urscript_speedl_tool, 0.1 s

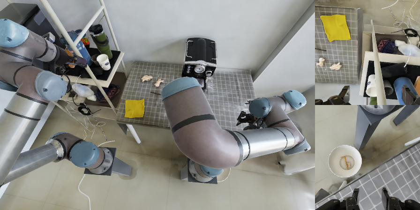R 458 790 297, -19 98 1, -76 -16 63, 42. L -412 496 514, 4 87 49, -100 0 8, 88. Camera 930, -3 87 49, 100 4 0

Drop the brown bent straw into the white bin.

speedl(in_tool([-0.071, 0.197, 0.012, 0.34, -0.10, -1.03]), a=5) # right
rq_move(133) # right
speedl(in_tool([0.000, 0.000, 0.000, 0.00, 0.00, 0.00]), a=5) # left
rq_move(0) # left
